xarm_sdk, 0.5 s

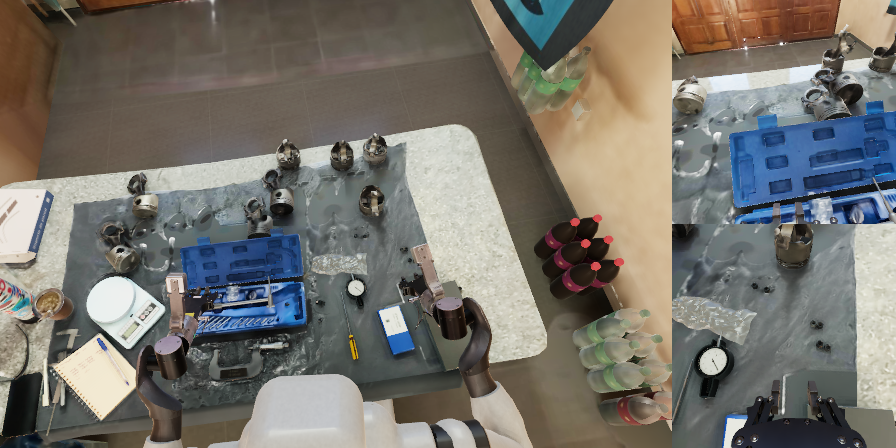R 412 -272 129, 65 14 -74, 21 -98 -1, 30. L 434 312 140, 80 -7 -59, -9 -100 -1, 16. Camera 43 -41 1264, 45 -3 -89, -10 -99 -2
right.set_servo_cartesian([412.2, -271.7, 128.9, -179.3, -41.9, 11.5])
right.set_gripper_position(367)
left.set_servo_cartesian([434.2, 312.4, 140.0, -178.7, -53.5, -6.4])
left.set_gripper_position(198)

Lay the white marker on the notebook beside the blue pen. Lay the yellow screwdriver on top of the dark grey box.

right.set_servo_cartesian([367.2, -211.3, 110.2, -179.9, -31.1, 10.4])
right.set_gripper_position(365)
left.set_servo_cartesian([401.8, 385.6, 129.6, -178.8, -52.1, -3.6])
left.set_gripper_position(191)
